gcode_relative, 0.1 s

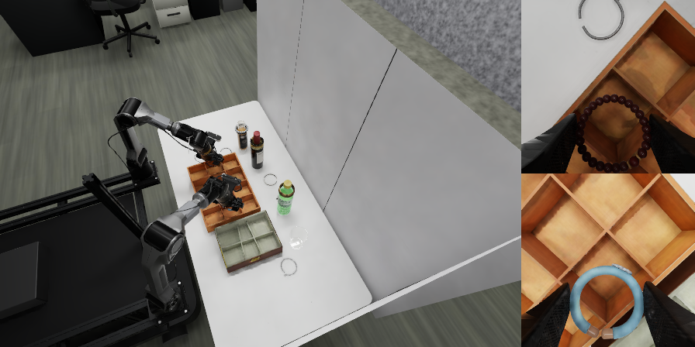R 316 -37 109, 17 19 -97, 73 -69 -1, 61. L 309 208 100, 17 17 -97, 69 -73 -1, 61. Camera 246 -579 1133, 20 52 -83, 93 -36 0

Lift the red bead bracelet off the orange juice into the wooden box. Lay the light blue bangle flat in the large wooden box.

T1 G91 G1 X-0.5 Y0.3 Z-1.7 A0.0 B0.0 C0.0 S56.1
T2 G91 G1 X0.0 Y0.0 Z0.0 A0.0 B0.0 C0.0 S56.0
